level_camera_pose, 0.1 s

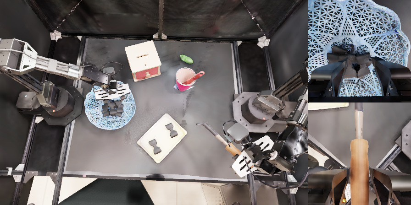R 302 723 56, -5 99 15, 78 -6 63, 29. L -183 916 331, -1 100 0, 98 1 22, 45. Camera 964, 0 94 33, 100 0 0
R575681264495599515578494563029 L454729333499600500598501522045

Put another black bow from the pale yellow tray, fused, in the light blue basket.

R575681264495599515578494563000 L458713332501600500597500523046
